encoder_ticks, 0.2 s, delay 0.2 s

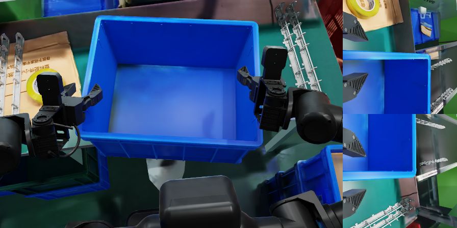R joints 25 -111 -47 -142 -153 6 -74, 453 -237 280, 73 -11 -68, -15 -99 0, 61. L joints 49 92 84 -131 150 49 62, 440 264 294, 73 -11 -67, -15 -99 0, 59. Camera 37 37 1091, 35 -2 -94, -9 -100 -2
2335,784,1513,431,308,2113,1211,61,2610,3091,3003,554,3755,2605,2759,59

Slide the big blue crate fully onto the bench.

2347,778,1528,442,328,2107,1226,60,2632,3105,2983,563,3708,2586,2726,60
